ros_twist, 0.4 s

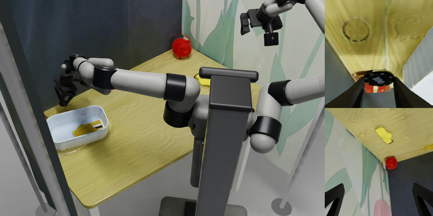R 309 -92 440, 47 17 -87, -34 94 1, 89. L 223 672 79, -23 24 -94, -72 -69 1, 38. Base. Camera -797 80 1031, 73 11 -67, 15 -99 0

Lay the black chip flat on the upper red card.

right_twist: {linear: {x: 0.000, y: 0.000, z: 0.000}, angular: {x: 0.00, y: 0.00, z: 0.00}}
right_gripper: {position: 0.089}
left_twist: {linear: {x: -0.110, y: 0.103, z: 0.029}, angular: {x: 0.01, y: 0.00, z: 0.05}}
left_gripper: {position: 0.027}
cmd_vel: {linear: {x: 0.000, y: 0.000}, angular: {z: 0.000}}
